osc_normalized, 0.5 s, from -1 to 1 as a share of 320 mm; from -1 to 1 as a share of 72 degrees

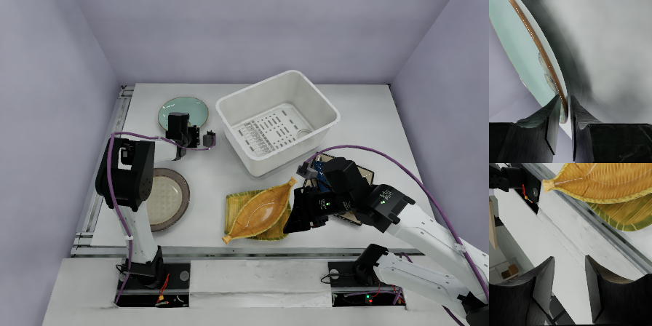R 99 -78 166, 7 75 -66, 34 -64 -69, 35. L 508 283 23, 74 -3 -67, -67 4 -74, 11. Camera -115 46 863, 50 -1 -87, -1 -100 0

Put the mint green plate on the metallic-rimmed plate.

[-0.001, 0.000, -0.002, 0.000, 0.000, 0.000, 0.24, -0.007, 0.027, 0.271, -0.002, -0.165, 0.078, 1.00]
